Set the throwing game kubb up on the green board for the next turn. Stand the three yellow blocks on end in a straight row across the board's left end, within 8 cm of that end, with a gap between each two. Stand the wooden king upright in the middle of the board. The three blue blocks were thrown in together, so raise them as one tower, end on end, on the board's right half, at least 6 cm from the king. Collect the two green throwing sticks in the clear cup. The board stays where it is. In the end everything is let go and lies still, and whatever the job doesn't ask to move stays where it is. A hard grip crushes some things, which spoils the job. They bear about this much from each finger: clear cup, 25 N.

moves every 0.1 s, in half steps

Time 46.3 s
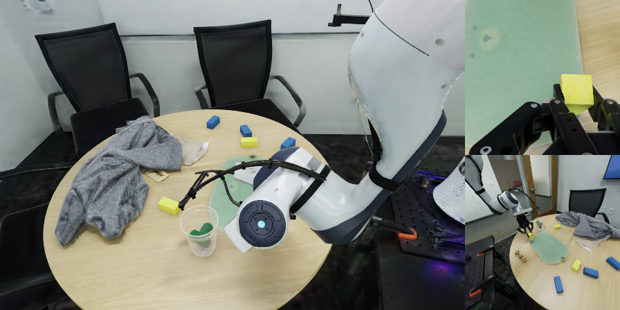C540 R520646371513571569598500482029e579502328

R470528496503500506490
R470530493503500506490
R470532493502500507490
R472530492500500506490
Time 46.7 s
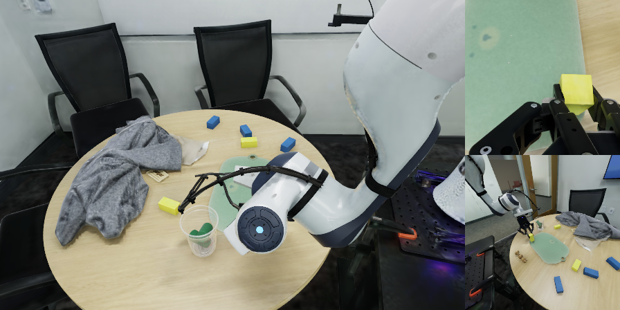C540 R519649372513570570598500482029e578504327

R473526490500500506490
R473522488499500507490
R473518488499500507490
R473518488499500507490
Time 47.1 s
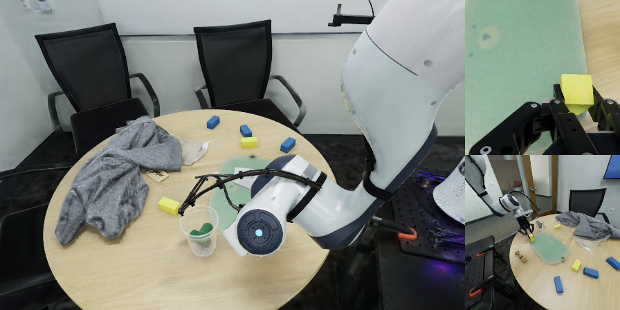C540 R519649372513570570598501482029e578506327

R473516488497500506490
R477516489
R486512492
R494508494
